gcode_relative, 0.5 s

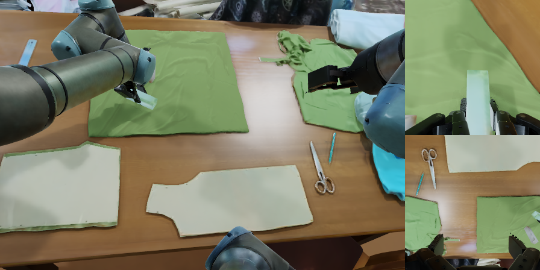R 373 -361 408, 46 0 -89, -1 100 0, 88. L 625 13 56, -18 -33 -93, -88 47 0, 31. Camera -6 -1 847, 52 -18 -84, -10 -98 15

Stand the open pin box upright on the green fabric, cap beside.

T2 G91 G1 X-0.3 Y0.4 Z-8.0 A-1.1 B0.8 C0.0 S0.2
